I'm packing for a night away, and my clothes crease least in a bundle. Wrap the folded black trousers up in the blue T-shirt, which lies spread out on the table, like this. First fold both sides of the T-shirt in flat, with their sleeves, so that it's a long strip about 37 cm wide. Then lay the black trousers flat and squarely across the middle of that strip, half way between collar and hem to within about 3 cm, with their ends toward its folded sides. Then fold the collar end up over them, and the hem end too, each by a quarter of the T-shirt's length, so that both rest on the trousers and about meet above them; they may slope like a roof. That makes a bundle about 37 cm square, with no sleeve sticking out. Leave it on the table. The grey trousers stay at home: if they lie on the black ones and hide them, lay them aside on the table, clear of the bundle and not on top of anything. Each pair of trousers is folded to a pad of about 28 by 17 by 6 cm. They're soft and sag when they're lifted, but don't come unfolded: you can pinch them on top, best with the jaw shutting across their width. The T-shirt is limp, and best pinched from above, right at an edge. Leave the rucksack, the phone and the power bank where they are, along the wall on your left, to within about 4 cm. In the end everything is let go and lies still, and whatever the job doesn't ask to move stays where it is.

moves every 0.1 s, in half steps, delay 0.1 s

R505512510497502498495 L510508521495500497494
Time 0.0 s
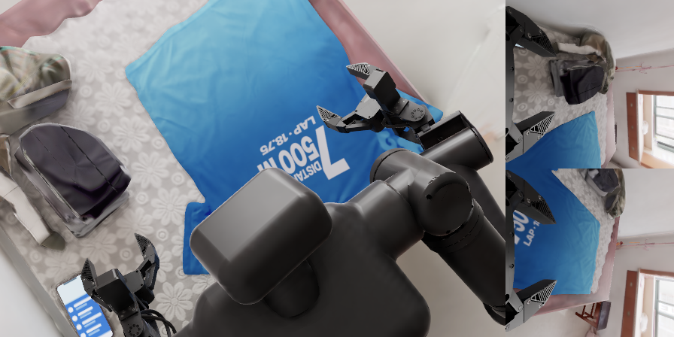C580 R537827352435559548559499581103e608758247 L426827268461558572588501548103e493757155

R510524521493506493495 L519514541492498495494
R511528531492508490486e526506549 L523508564493498496486e458554528
R509528534492508490488e529504559 L526510571493498493488e449562536
R511534528490506489492 L528508575492502495492
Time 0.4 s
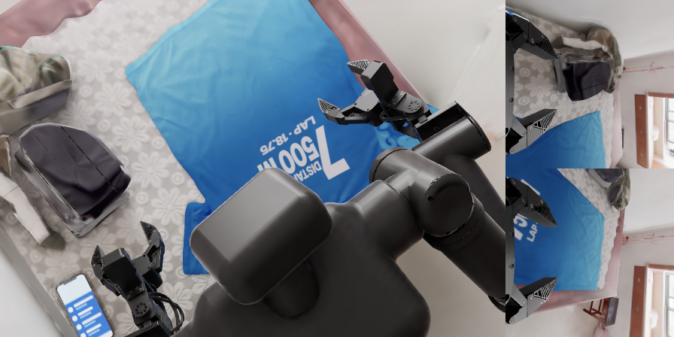C580 R540833357442566548564501577092e610760253 L432832276463566565587500550091e490764161

R510534533491506492487 L524506577492500495487
R509532534491508492490 L524508577493498493490
R509530534489508491492 L523508576493496493493e473560580
R507530533491508492487e498518551 L524510574493496493488e469554582
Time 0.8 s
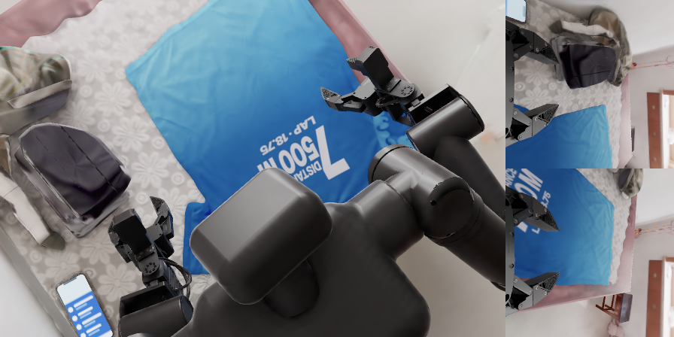C580 R543841363450574545568502573080e610764262 L438836289466574558586500552079e486776175

R510530537492508490490e497518553 L521508575492500495490
R511534531490506489493 L526510575490498494492
R508530536491508492488 L526512575491498492487
R510532537491508492489 L527518574491498492490e487526591
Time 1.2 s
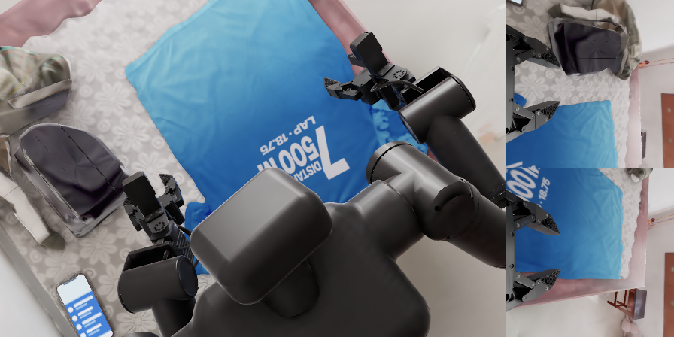C580 R547848369458581542573502568068e608768271 L444840302469580551585500552067e483784192

R508530536491508492492 L523520569493496493493e460522579
R509530534491508492487 L518530561490498494488
R508530536491508492490 L513542554489498495490
R508532536491508492493 L514546552490498494492
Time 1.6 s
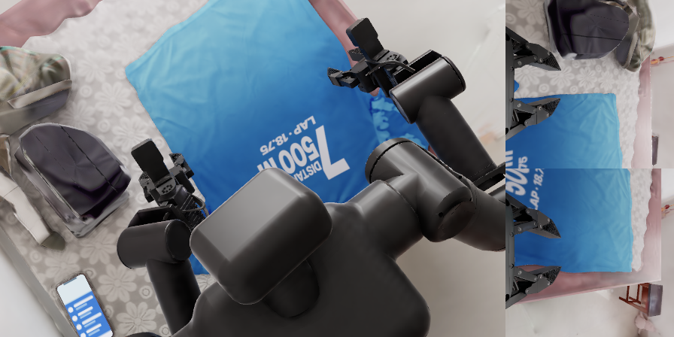C580 R550855375467586538577502564054e604772281 L449848313472586543584500555053e478788207

R507528533491508492488 L514548545490498494487
R508526529493506493489 L508542536490498496489
R504520527494504494492 L510536530492500495493
R506518520494504494500 L507528526493500496500
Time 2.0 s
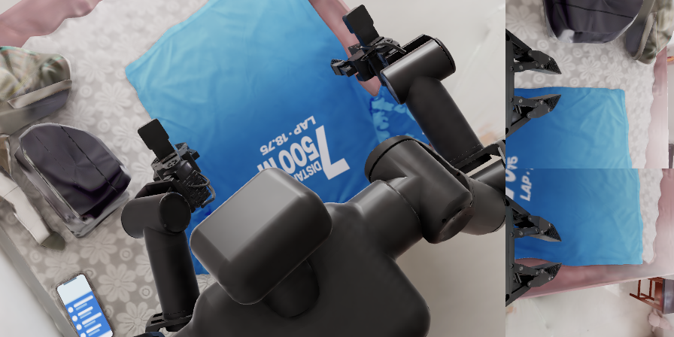C580 R552861380473590534580501560042e600775289 L452857320477590536583499556041e471789217

R503512518496504495500 L502522523
R502510515498504496495 L502518515497500498495
R501508513498502496495 L502516508497500498495e469498516
R502508508 L499512509498498499500e465498511
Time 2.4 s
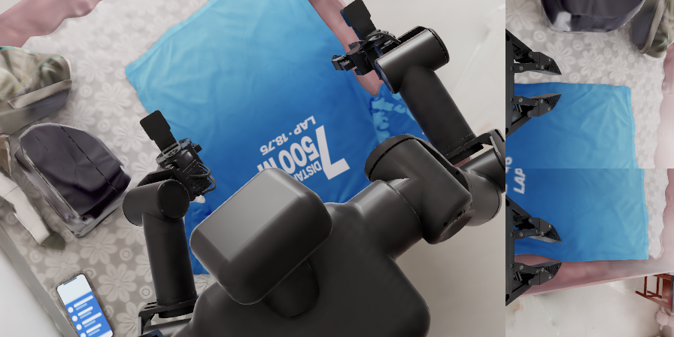C580 R553864383477592532582501558038e598776293 L454861323479592534583498556037e467788222

R502506508 L494514501496500502500
R503506507498502499500 L494512501497500501500
R502504508 L498512503498500499500
R501504510499502497500 L501512506497500498500e467496510
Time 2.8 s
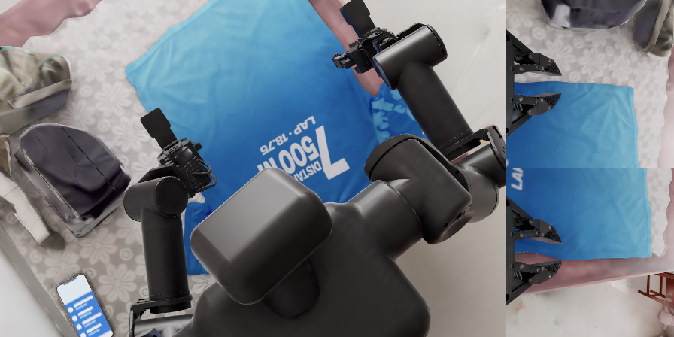C580 R553865384478592531582501557037e596776295 L453864323479592532582500557036e463788223

R501504506 L501506506e461496509
L487502501
L493500500
hold
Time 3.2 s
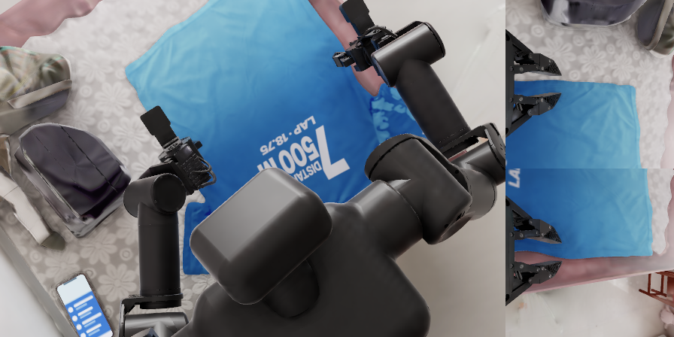C580 R554865385479593531583500556037e596776296 L454865323479593531583500556036e459787224

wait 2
R500506500 L497506501
R500510500 L499510502
R500512500 L499512502
R499508502 L499508502e468496501
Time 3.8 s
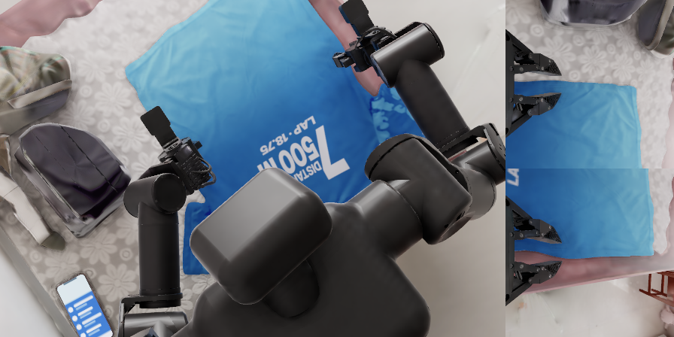C580 R554867385479593531583500556037e595776296 L453867324479593531582500557036e458787225

R500508500 L501508503e464494501
R499510502 L491512499
R498512499 L497512501
R498508499 L500508500
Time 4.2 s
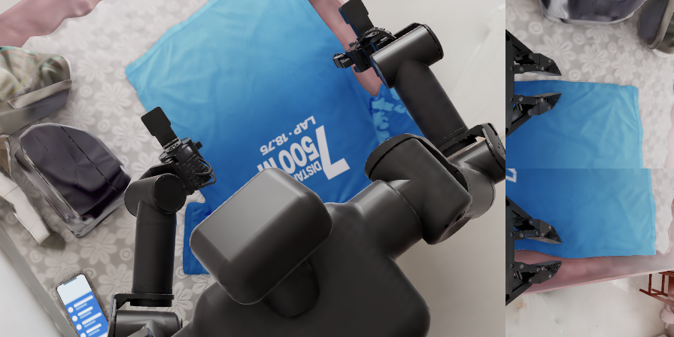C580 R554869385479593531583499556037e595776296 L453869324479593531582500557036e454786225

R498510499 L501508503e478494505
R500510500 L501510503e472494506
R498512499 L493512500
R500508500 L496508502
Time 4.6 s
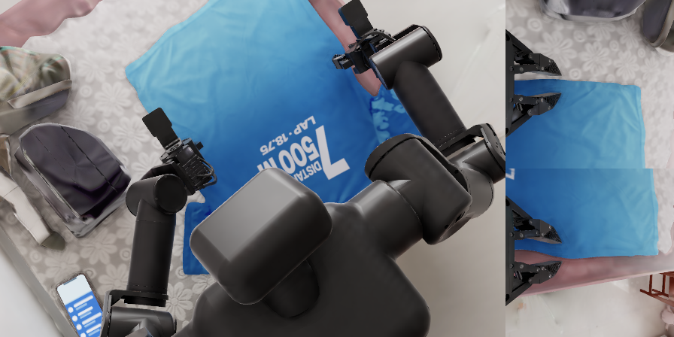C580 R554871385479593531583499556037e594777296 L453871324479593531582500557036e452786226

R498506499 L501506503
R497506501 L502506504
R497508501 L503506502e482494505
R498508499 L505506503e480494506
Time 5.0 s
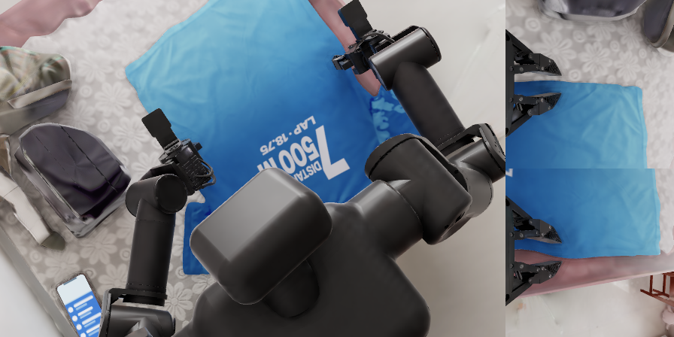C580 R554872385479593531583499556037e594777297 L454872324480593531582499557036e451785227

R498508499 L493506500
R500500500 L500500500
R500500500 L500500500
hold
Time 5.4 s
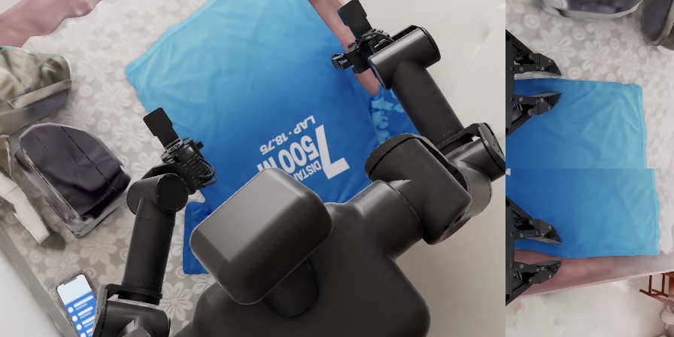C580 R554872386479593532583500556037e594777297 L453872325479593531582500557036e449785228

hold
R501498498 L503500499
L503498499
R500498500502500501463 L503498499501500498463
R500498500502500501463 L502498501501500498463
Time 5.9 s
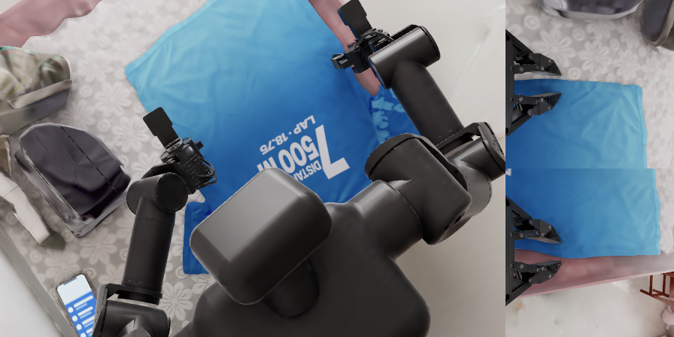C580 R553872386478592532582500557027e594777297 L454872325479593531583500556026e449785228

R504500498500500500474 L498500499500500500474
R500502496498500499492 L499500497500500500491
R500502496498500499492 L499500497500500500491
R499502497500500500492 L498500499500500500491
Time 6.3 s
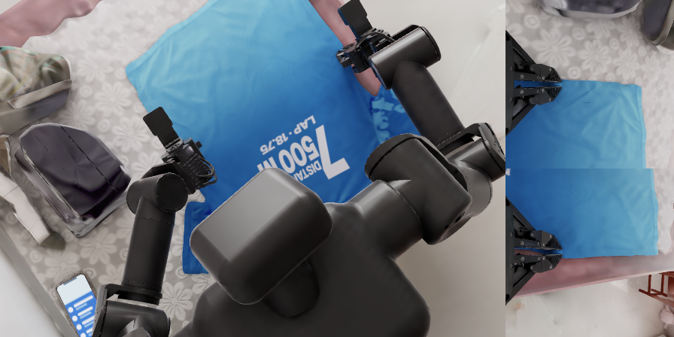C580 R554872386479592532582499557009e594777297 L454872325479593531583499556009e449785228

hold
hold
hold
hold
R504486493497500501492 L506490494
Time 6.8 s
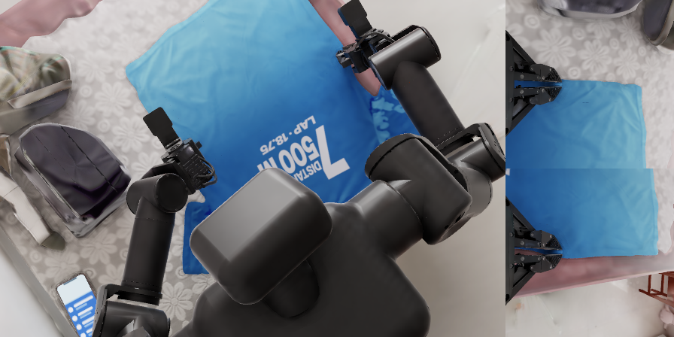C580 R554872386479592532582499557009e594777297 L454872325480593531583499556009e449785227

R508472488496500500492 L512478489
R517464485 L534474476502498501491
R521464478500496500492 L550474466
R529472469498494499492 L565480458501496498491
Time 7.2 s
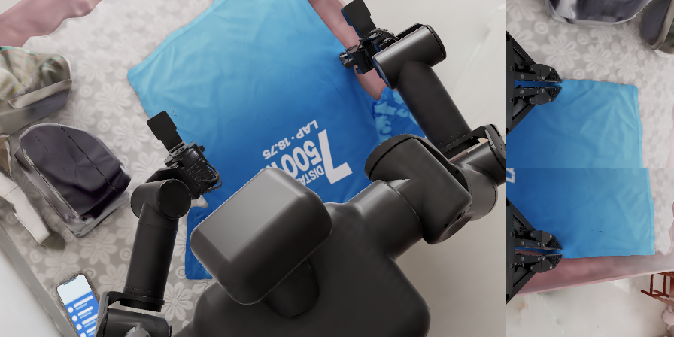C580 R556866382479593530582500557009e598775294 L458868319477592531582501557009e450786222

R528474468500494500492 L565484458501494498491e517508461
R527474465 L566482459e517506466
R522472462500496500492 L562478461503498499491
R497464460 L560472484
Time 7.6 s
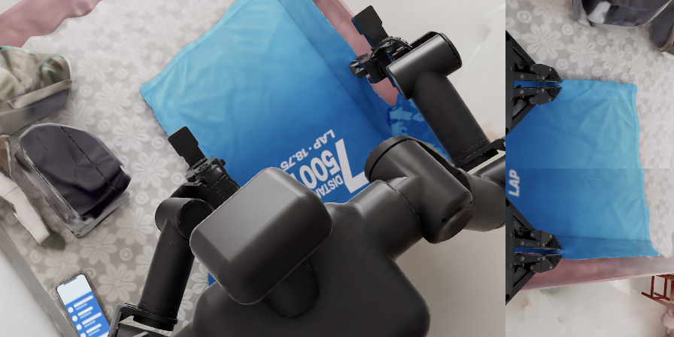C580 R561861374478593528580501560009e603772288 L470863311476592531580500560009e455787216

R478456460 L557470500
R455466462 L553472524
R449478465501502498492 L552480533
R443500464 L549496536
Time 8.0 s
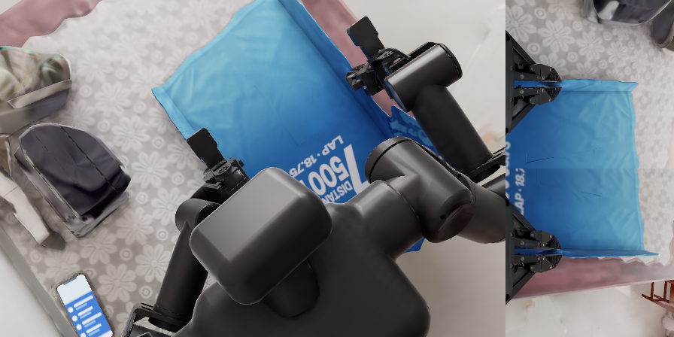C580 R555855365480594528580500560009e603773281 L479860313477592530580500561009e460788217

R437512469 L545506538500502500491
R451534473502500504492 L537524531e512496541
R461548483 L530538524e505494537
R483534489 L512528510
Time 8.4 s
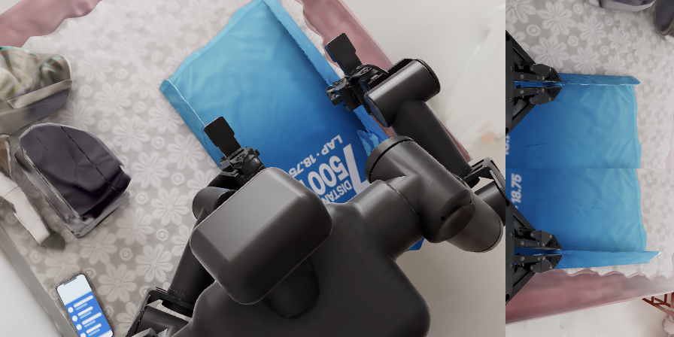C580 R544862358478593528580501560009e597777277 L487864319477592531580499560009e464788224

R497526498503502499492 L504522505499502502491
R497528508 L506524506
R501520506503502499520e505498508 L503516502498502499519
R505504510501502498520e510496511 L503506499498502499519e493498507
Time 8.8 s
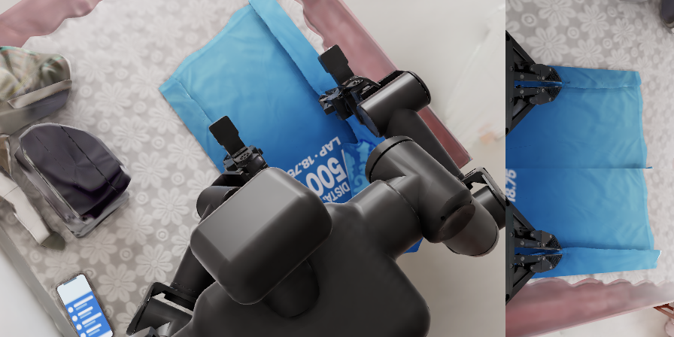C580 R542868356477593528581502559011e596778276 L488869319478593530581500559011e464787226

R506494513504500498517 L501498503500500500516
R501496510503500499507 L498498503501500503506
R499496509
R500496507 L502498504
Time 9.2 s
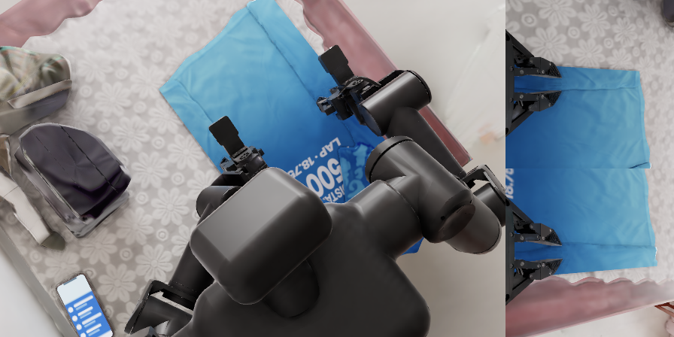C580 R543868357478593529581501559028e597777276 L487869319477593530580500559027e464787227

R500496507 L503496502
R500496504 L501498503
R500486504 L501486503501500498505
R500474504 L502476501501500498505
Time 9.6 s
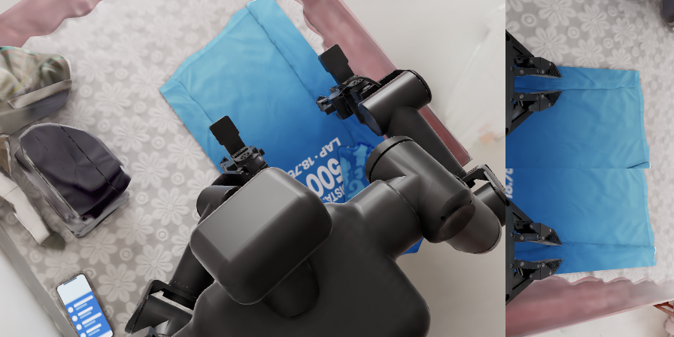C580 R543867358478593529581500559028e597777277 L488868320478593530581500559028e463787227

R501454503500500500508 L497456501500500500507
R502438501500500500508 L497442498500500500505
R501458503502500501506 L499460502
R501486503 L498490499e489498502
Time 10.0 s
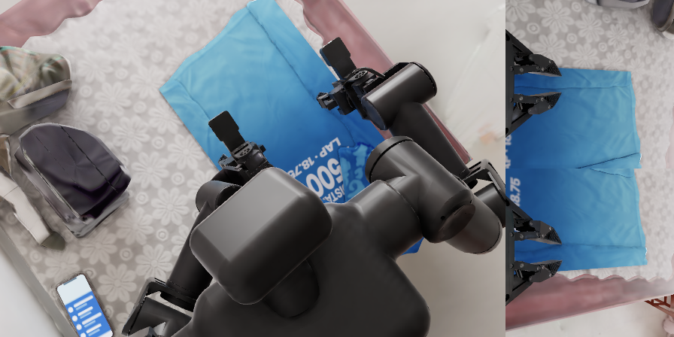C580 R543857358478593530581500559035e598777277 L488858320478592531581499559035e462787226

R502502497 L499504494e491498504
L497502498
R500502496 L497502498
L498502496
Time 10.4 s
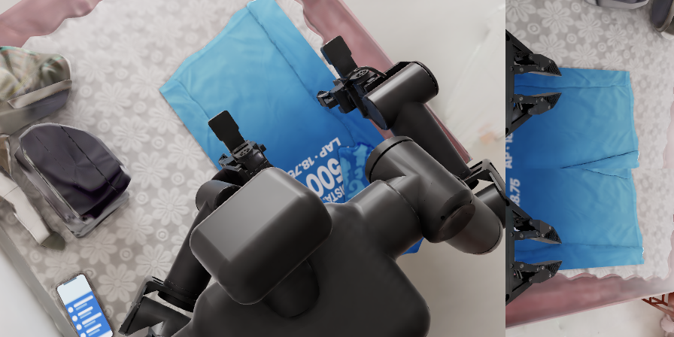C580 R543857358478593529581500559036e598777277 L488858320478593531581499559035e461787226

L498502496
hold
hold
hold
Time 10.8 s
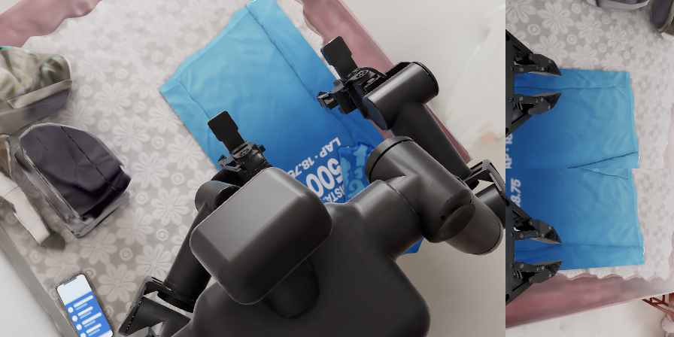C580 R543857358478593529581501559036e597777274 L488858320478593531581500559035e460787226

R509500482498508499500 L484492499501498503500
R517502466496516500500 L468484498504494505500
R524506447492524502500 L450478501506490506500
R530504438492530502500 L440476497506490506500
R525504450494522501500e495490445 L452480498506492506500
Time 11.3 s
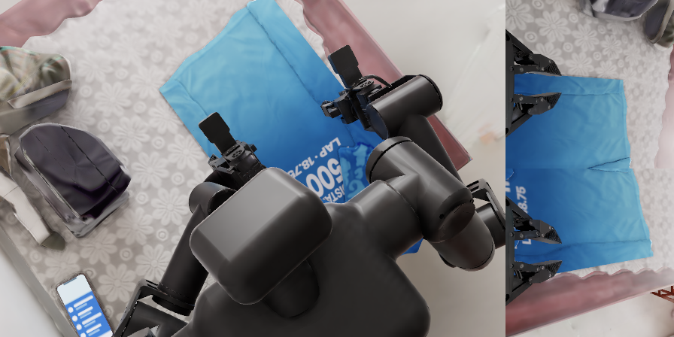C580 R548858348482594529589503545036e594777265 L479854319473591532577501563035e458787224

R525504450494522501500e502484449 L452480498506492506500
R538506444494528498500 L444476498506490506500
R526506448493522500500 L451480499506492506500
R525504450493522500500 L452478498506492506500
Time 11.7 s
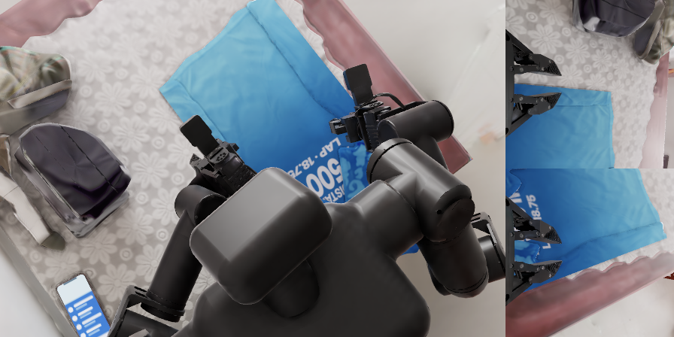C580 R552859338486595527595506530036e591774253 L469850319467588534573501568035e454787220

R531502444493528500500e521464452 L444474498507490507500
R530504448494522501500 L451480499506492506500
R540510445492520497500 L452480498504492505500
R534508436491526499500 L443474497506490506500
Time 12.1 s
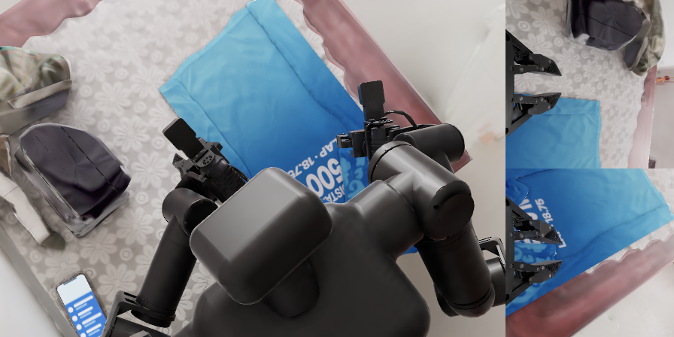C580 R557859328489596526599508512036e594769245 L460846319462585535569502572035e450786218

R530508446493522500500e534456469 L451478499506492506500
R531510439491522499500e531452470 L451478499506492506505
R535508434491524499500 L443474500507490507505
R528510442491518499500 L448478500507492507500e501500484
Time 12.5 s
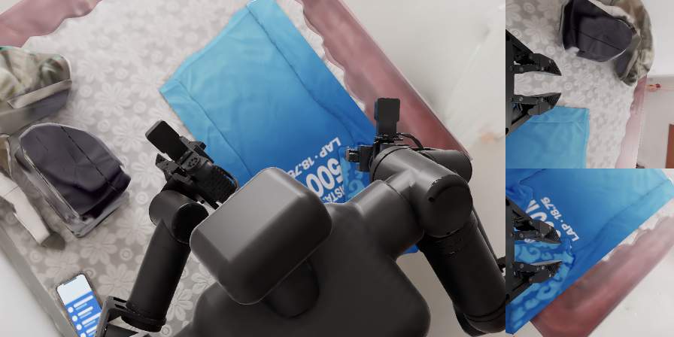C580 R563860317493597523599509493036e599760238 L449841318456582536564501577038e447786215

R526508441491522499500e522454476 L451480499506492506500e505502484
R529506436493528500500e528444475 L448478496507490504500
R528508437491518499500 L456480498506492506500
R525508438490518501500 L452490498502492504500
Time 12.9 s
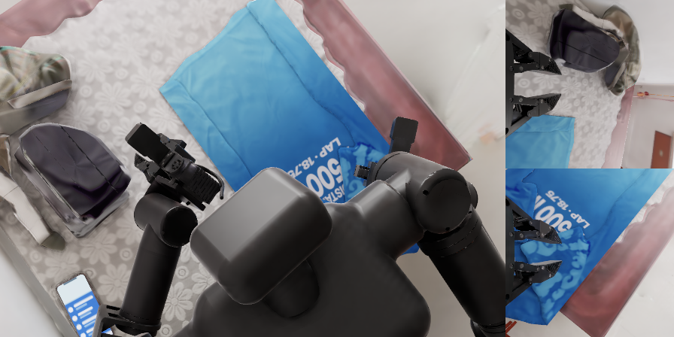C580 R568861306496598519597508477036e602751233 L439837318450578537560501580039e446786213

R528506437492526502500e516452479 L444494498503490502500
R526508441491522499500e521456490 L448494500503490502500e509502494
R528508437491520499500 L447498497499490497500e512504500
R527506434492526502500 L446502496498486489500
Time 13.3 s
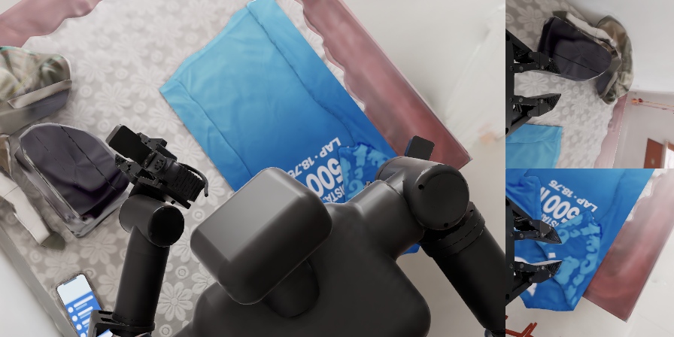C580 R573862296498599515591508460036e605743229 L429836317448578534555500584039e445785212

R525506442491522499500e514460492 L449498498497488493500
R525506442491520499500e515464495 L447496502497488493500
R527506434492524502500 L440498502496486491500
R526506441493520500500 L444494502499488494500
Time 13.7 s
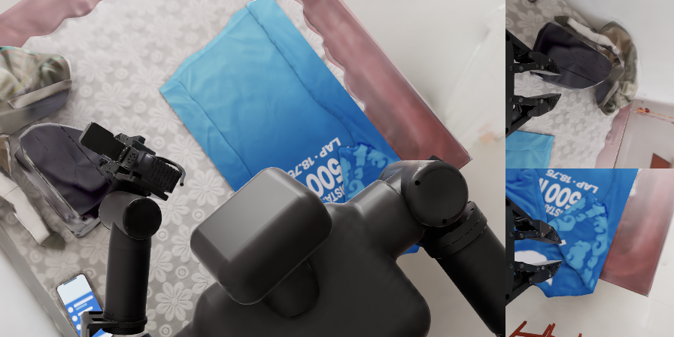C580 R579863285499599510582506443036e606735226 L418836316451583526546499589039e443785214

R525504442493522500500e509468496 L447494502499488494500e495498518
R525504438492526502500e513464499 L441500500495488492500e492496523
R524506440491518499500 L447498502497488493500
R519504451493516500500 L454494502499490494505
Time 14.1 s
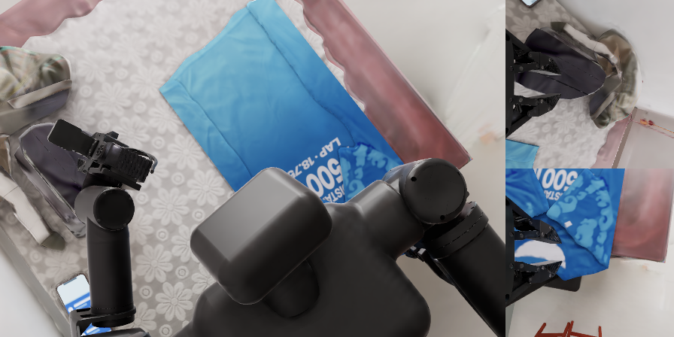C580 R584863274501600505572503431036e606729225 L407836316452586521539500592039e441783218

R516504456494518501500e515478507 L461496501497492493505
R519504460496516500500e524478515 L461496501498492496500
R512502463494510501500 L467496503499492497500
R509502470494508501500 L476498504499494497500
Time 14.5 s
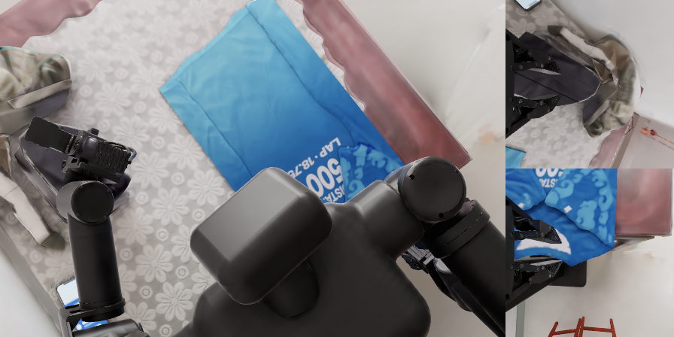C580 R587864266500600502563502423036e608726226 L400836315455588516534500594044e438782221

R511502479497508501500 L481498504499496497500
R510502485498506499500e529490525 L486498503
R509502486498506499500e539490536 L487498501499498497500
R500502481 L487498501499496497500
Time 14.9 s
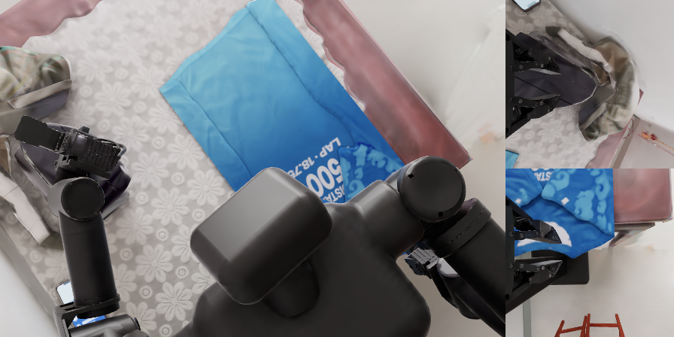C580 R589864264500600501559501419036e611724228 L397836315456589515532500595044e437781222

R503502481497502501500 L485498502
R505500484497506501500e521494523 L489498502501498498500e485492505
R504500490e529496533 L493498503e485492502
R498500492 L492498502
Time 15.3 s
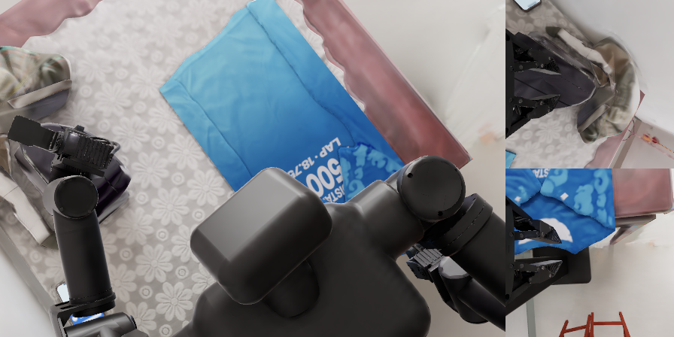C580 R590864261500600500556500417036e614723231 L394836315457589514530500595044e435780223

R496500495
hold
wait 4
L500514500
L501524498
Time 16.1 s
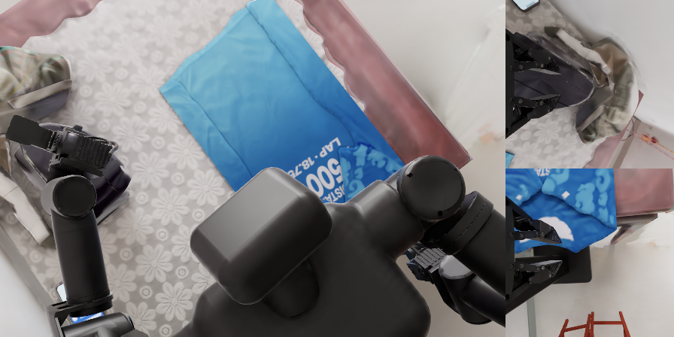C580 R590864261500600500556500417036e616723233 L394837316457589515531499595044e435780223

L503526495
L505524496
L504516498
L504514500
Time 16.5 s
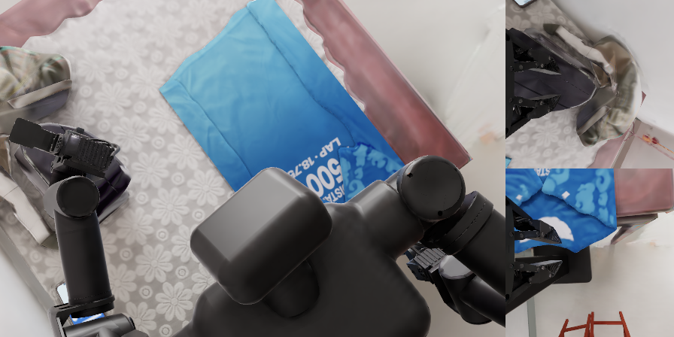C580 R590864261500600500556500417036e616723233 L394841315456589514530500595044e435780223

L504514500498498499500
L506516499
L503512502
L502504501500500500460
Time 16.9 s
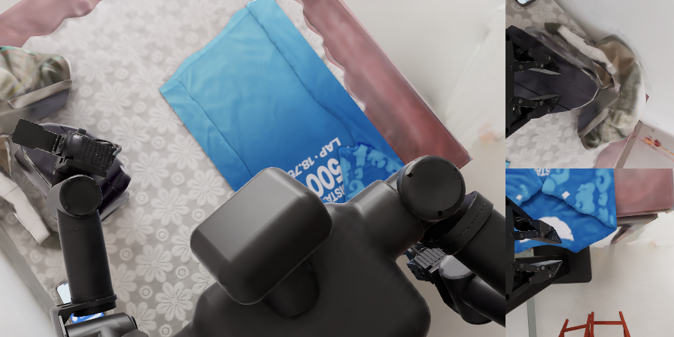C580 R590864261500600500556500417036e616723233 L394843315456589513529500596044e436781223

L504502500500500500460
L506502499500502500465
L507504497499502497484e492496497
L507506497499502497491
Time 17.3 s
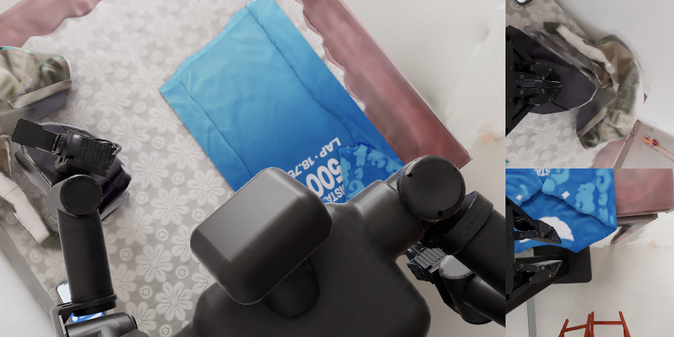C580 R590864261500600500556500417036e616723233 L394843316457589514529499596009e435781223

L504504498498500499491
L506504499498500499491
L504504498
L504504498
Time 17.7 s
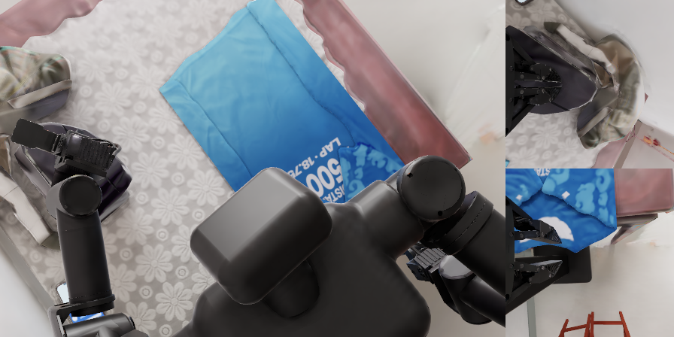C580 R590864261500600500556500417036e616723233 L394843316456589514530500596009e435780223

L504504498
L504504498
L504504498
L504504498
L504490498
L504474498
L499450502504500509491
L493434503507500519491
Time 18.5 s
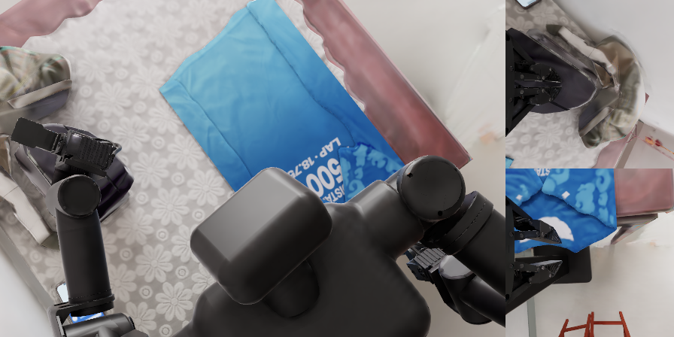C580 R590864261500600500556500417036e616723233 L395838315455588513530501595009e435780222

L493430503508504524491
L494426506510508525491
L500428507509512523491
L502426511510518521491
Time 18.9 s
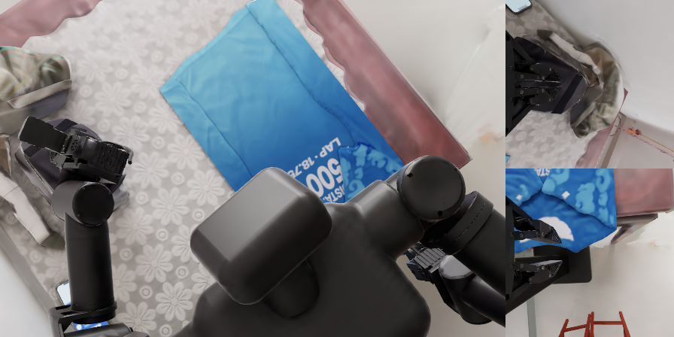C580 R590864261500600500556500417036e616723233 L395826315443579520535501594009e435781218

L522438521507520511491e505502489
L542452527504520505491e516508505
L560470533506522499491
L563482531504524500491
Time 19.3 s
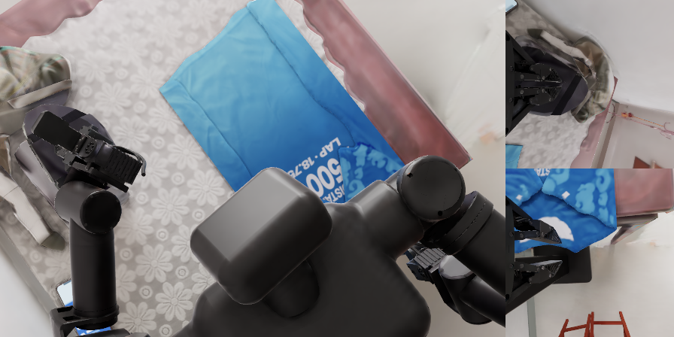C580 R590864261500600500556500417036e616723233 L404818320444576531550501587009e435781216

L553488524503520502491
L554488523503520502491
L560486524504520500491e521510504
L566486523503522499491e527512505
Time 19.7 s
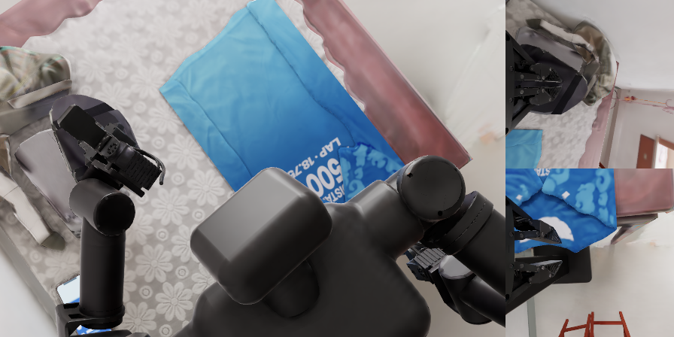C580 R590864261500600500556500417036e616723233 L416818324449576540563502578009e437782217

L541486517503512499491
L540486516504512500491
L558488518504518500491
L572488517504522500491
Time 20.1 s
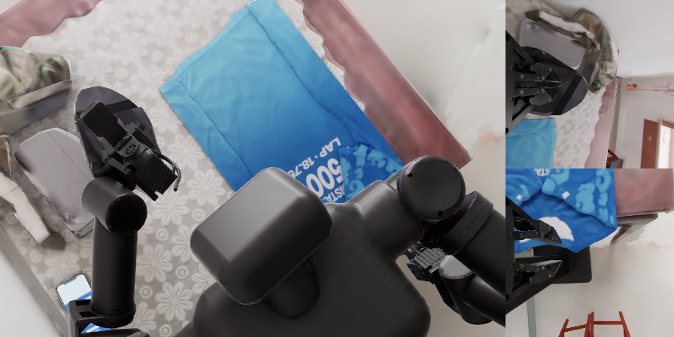C580 R590864261500600500556500417036e616723233 L427818326455577546572501570009e440783217

L542486512504514500491
L544488513503514499491
L558490513503518499491e516506505
L574490518504522500491e520506506
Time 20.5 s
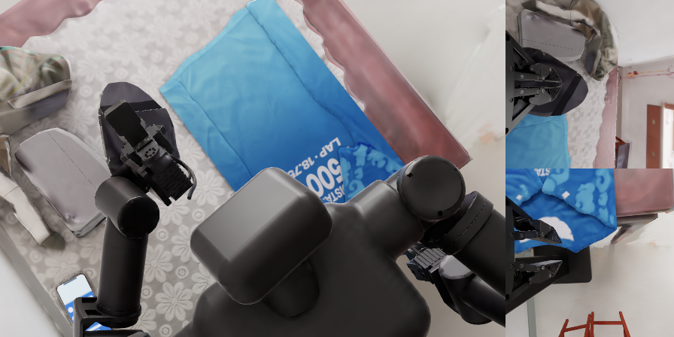C580 R590864261500600500556500417036e616723233 L439819328461577551580501560009e442784217

L545490512504512500491
L544494509503514499491
L557496510504518500491
L571500512504522500491
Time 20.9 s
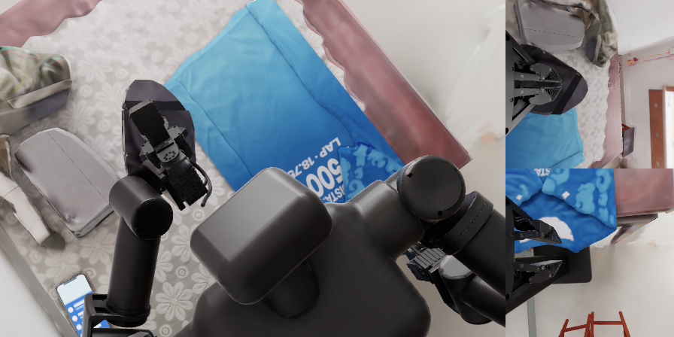C580 R590864261500600500556500417036e616723233 L450820329467576555587501550009e444785217

L542496508503514499491
L535494508504512498491
L543494511506516499491
L550498508504520500491
